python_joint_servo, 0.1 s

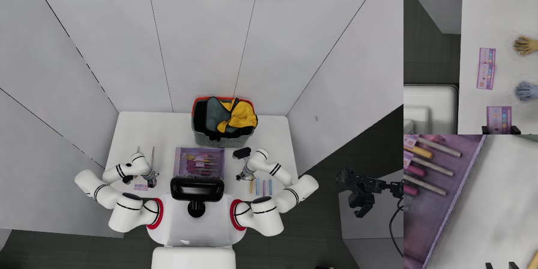R joints 26 79 -119 -108 -118 -88 207, 244 -242 89, 0 8 -100, 38 -92 -7, 25. L joints -24 -77 123 120 121 93 28, 206 256 101, -1 1 -100, 100 3 -1, 32. Camera -104 -16 1292, 46 1 -89, 2 -100 0
right.servo_j([0.457, 1.384, -2.083, -1.882, -2.062, -1.543, 3.619])
right.gripper.move(0.025)
left.servo_j([-0.417, -1.339, 2.151, 2.096, 2.119, 1.623, 0.494])
left.gripper.move(0.032)

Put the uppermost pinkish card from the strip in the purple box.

right.servo_j([0.315, 1.361, -2.047, -1.924, -2.125, -1.559, 3.853])
left.servo_j([-0.648, -1.513, 2.182, 1.994, 2.120, 1.715, 0.367])
left.gripper.move(0.022)
